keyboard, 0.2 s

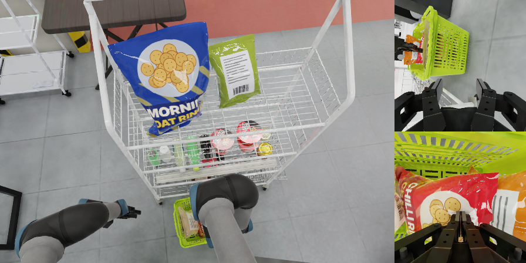R 110 1485 177, 24 97 7, 93 -25 26, 1. L -329 1452 176, 84 53 -7, -53 81 -23, 50. Camera 1651, 0 91 42, 100 -1 0

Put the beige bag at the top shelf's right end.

R> a1 r3 z40 L> x1
